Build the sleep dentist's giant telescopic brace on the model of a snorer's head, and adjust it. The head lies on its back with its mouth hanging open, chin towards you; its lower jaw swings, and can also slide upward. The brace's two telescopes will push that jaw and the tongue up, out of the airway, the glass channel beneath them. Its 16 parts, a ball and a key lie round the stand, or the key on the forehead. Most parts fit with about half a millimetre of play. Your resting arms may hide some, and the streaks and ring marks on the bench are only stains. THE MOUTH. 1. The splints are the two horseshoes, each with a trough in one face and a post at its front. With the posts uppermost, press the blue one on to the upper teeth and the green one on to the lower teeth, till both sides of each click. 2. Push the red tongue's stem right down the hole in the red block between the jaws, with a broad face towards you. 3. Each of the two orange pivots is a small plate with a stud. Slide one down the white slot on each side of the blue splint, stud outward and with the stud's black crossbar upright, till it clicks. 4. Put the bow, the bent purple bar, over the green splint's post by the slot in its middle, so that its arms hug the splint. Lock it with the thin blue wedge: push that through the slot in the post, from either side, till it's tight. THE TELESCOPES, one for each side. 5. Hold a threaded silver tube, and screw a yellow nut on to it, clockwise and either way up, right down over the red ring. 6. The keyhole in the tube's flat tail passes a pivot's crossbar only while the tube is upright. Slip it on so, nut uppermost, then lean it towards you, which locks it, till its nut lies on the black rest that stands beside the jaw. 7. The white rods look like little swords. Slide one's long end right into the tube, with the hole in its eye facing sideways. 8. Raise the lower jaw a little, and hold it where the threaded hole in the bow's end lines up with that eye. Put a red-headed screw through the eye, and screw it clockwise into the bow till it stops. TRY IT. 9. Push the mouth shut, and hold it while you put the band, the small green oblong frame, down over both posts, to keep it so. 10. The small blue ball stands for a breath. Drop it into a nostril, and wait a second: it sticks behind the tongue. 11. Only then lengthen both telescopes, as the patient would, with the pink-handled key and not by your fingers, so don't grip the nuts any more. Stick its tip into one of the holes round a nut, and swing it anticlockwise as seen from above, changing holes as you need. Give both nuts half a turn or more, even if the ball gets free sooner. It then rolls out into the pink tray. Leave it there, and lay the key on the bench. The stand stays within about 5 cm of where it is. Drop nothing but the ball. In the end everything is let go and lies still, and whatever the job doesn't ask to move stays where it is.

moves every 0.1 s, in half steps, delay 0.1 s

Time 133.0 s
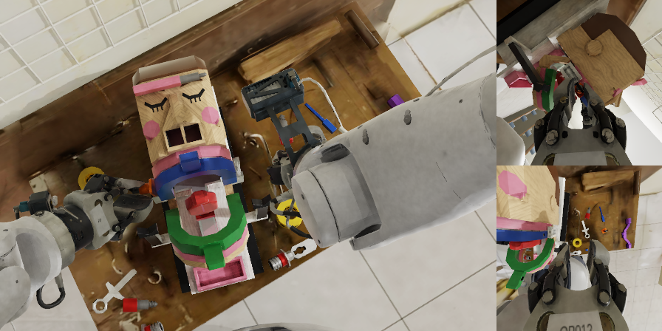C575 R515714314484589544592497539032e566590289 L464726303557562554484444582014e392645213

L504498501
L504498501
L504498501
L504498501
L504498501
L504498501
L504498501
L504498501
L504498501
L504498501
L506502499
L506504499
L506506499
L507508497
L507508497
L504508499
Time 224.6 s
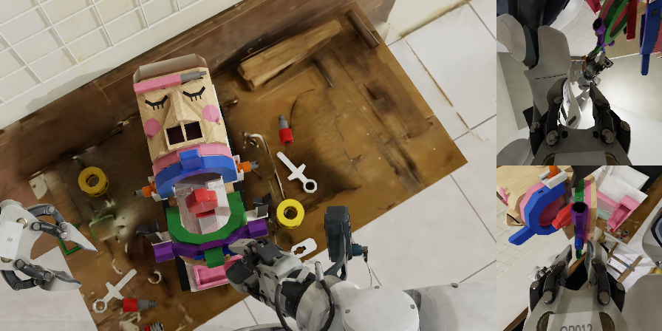C575 R495719280437562546519570431023e614669255 L454696272580554473535495593035e395604235

hold
R527488497 L499522494500494510500
R556476496498500498500 L496546487498490522500
R551476497 L497538481497490518500
R538506515489502496500 L497532483497492516500
R537534531481504490500 L497536485497490518500
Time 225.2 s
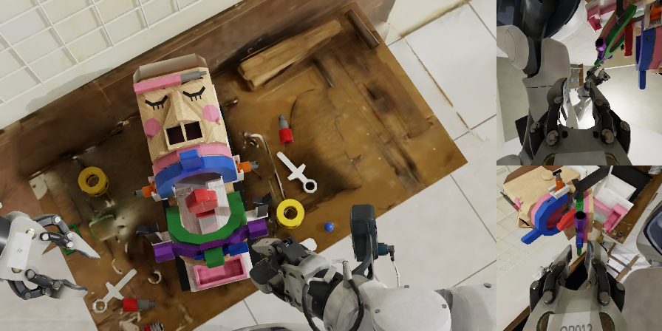C575 R503717280438565544520568429023e620663254 L454703270574564477530499595035e394604234

R544544549484506485500 L497540483496490520500
R525524531491504492500 L499524486498494512500
R519530528489502492500 L499524486498494510500
R523548531484502489500 L496534487499490516500
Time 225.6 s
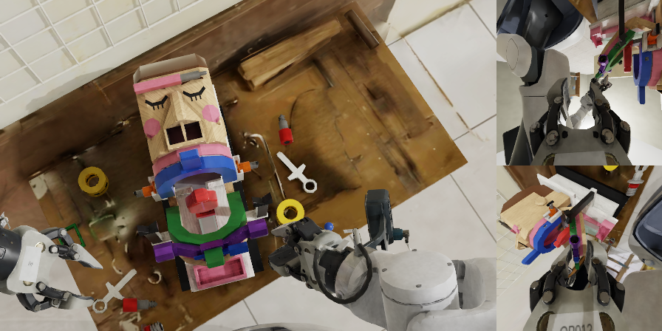C575 R510724285444574538523558422023e622660256 L453710268567572481524504597035e393604233

R528556546482506487500 L495542483496488520500e503496505
R517534530489504492500e492510501 L499524486496494511500e505496507
R513534527489502492500e488516500 L499526486498496512500
R516552525482504489500 L496536487499490518500
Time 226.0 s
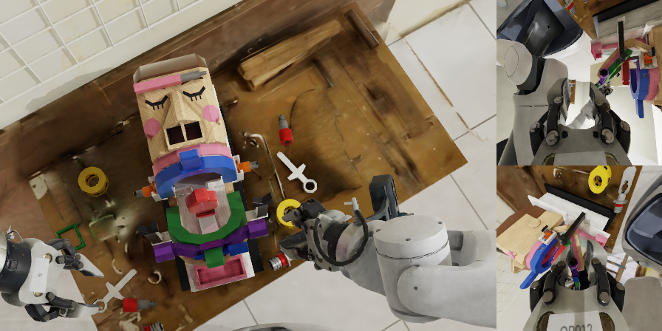C575 R514734291451582529526546415023e619662258 L452717266559579485516507598035e393604233

R520560534480506486500 L500542480496490520500
R518560536481506484500 L500544476496490520500
R516562535479506484500 L498548477496490522500
R511552530482504487500 L500542478496492520500
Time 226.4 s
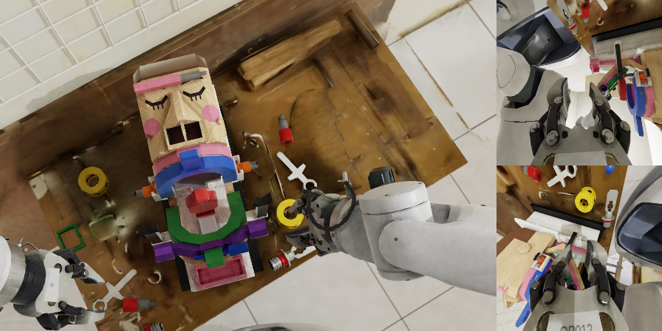C575 R517745296460590519527531409023e614665260 L451724264549586488507510599035e394605235

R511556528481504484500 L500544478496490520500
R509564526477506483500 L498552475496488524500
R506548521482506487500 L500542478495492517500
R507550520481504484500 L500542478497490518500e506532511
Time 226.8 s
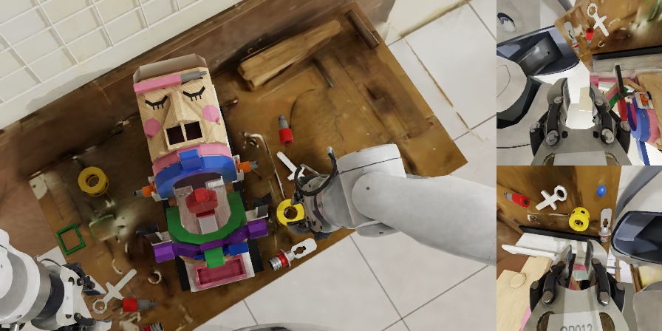C575 R519757301471595506526514405023e605670265 L450734261536593490498512599035e397608238

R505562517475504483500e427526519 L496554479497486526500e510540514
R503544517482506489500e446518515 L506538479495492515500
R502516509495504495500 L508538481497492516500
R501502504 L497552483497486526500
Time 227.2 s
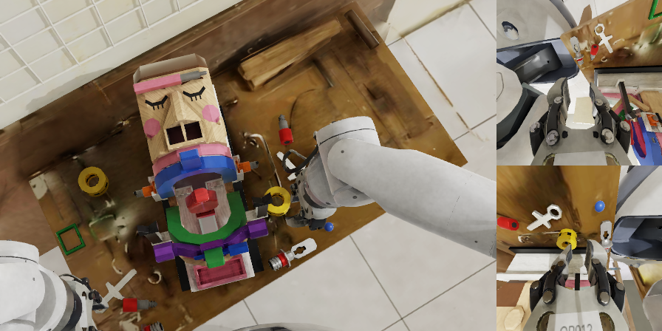C575 R520766303480598494524499403023e595673268 L448743258520597491487512598035e400616242

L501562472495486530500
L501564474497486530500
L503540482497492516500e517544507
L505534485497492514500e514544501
